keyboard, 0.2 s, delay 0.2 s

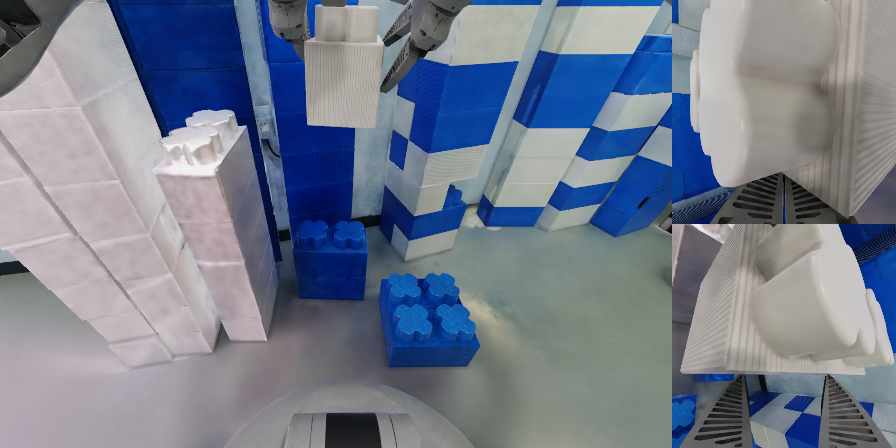R 109 95 678, -34 64 69, 8 -71 70, 100. L -62 79 693, 8 64 77, -3 77 -64, 0. Base. Camera 1052, 0 62 78, 100 0 0

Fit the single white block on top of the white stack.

B -3 10 0.5
